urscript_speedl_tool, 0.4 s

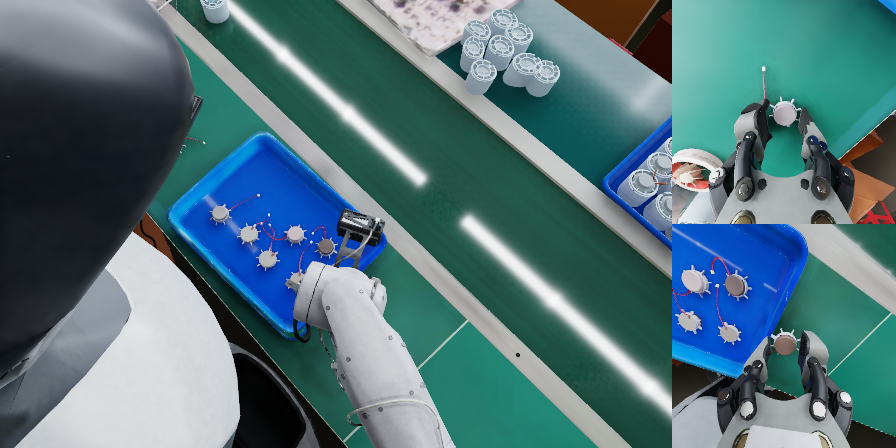R 32 889 240, 11 94 33, 95 0 -30, 39. L -330 955 560, 34 94 -9, -29 2 -96, 37. Camera 967, 0 93 37, 100 0 0

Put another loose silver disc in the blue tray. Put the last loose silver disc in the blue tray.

speedl(in_tool([0.108, -0.092, 0.040, 0.01, 0.00, 0.00]), a=5) # right
rq_move(255) # right
speedl(in_tool([0.000, 0.000, 0.000, 0.00, 0.00, 0.00]), a=5) # left
rq_move(255) # left
